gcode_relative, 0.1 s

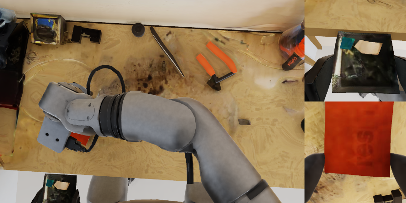R 195 146 42, -2 2 -100, 46 89 1, 76. L 11 205 -1, 80 -6 -60, -4 -100 5, 70. Camera 158 -1 699, 7 1 -100, 0 -100 -1

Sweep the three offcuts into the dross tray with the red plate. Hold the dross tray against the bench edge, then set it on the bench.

T1 G91 G1 X-1.8 Y2.4 Z-0.2 A-0.1 B0.0 C1.0 S34.1
T2 G91 G1 X0.0 Y0.0 Z0.0 A0.0 B0.0 C0.0 S29.1
